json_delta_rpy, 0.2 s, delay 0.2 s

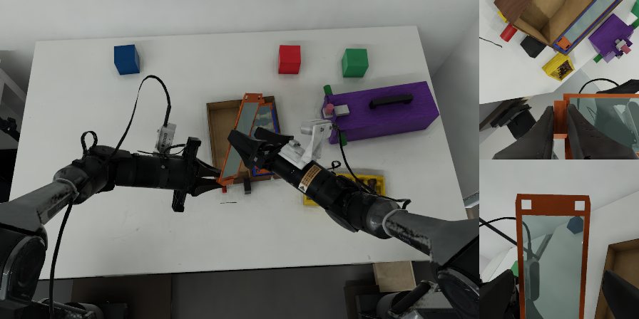R 312 -25 182, 67 72 -17, 39 -54 -74, 83. L 252 33 122, 5 -87 -49, 72 -31 62, 12. Camera 0 -1 853, 37 -1 -93, -3 -100 0

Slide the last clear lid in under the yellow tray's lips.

{"right": {"position": {"x": -0.1, "y": 0.6, "z": -0.6}, "grip": 0.94}, "left": {"grip": 0.00}}
